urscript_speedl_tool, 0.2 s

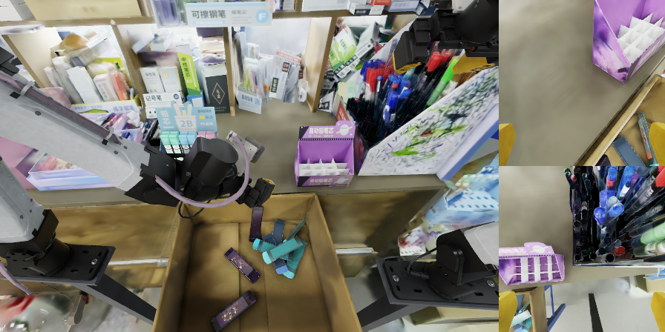R 332 172 415, 3 86 51, 100 0 -7, 94. L -1 397 361, 60 47 64, 71 5 -70, 93. Camera 499, -2 72 69, 100 2 0

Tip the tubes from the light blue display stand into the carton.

speedl(in_tool([0.000, 0.000, 0.000, 0.00, 0.00, 0.00]), a=5) # right
rq_move(0) # right
speedl(in_tool([-0.072, -0.137, -0.101, 1.16, -0.25, -0.29]), a=5) # left
rq_move(0) # left
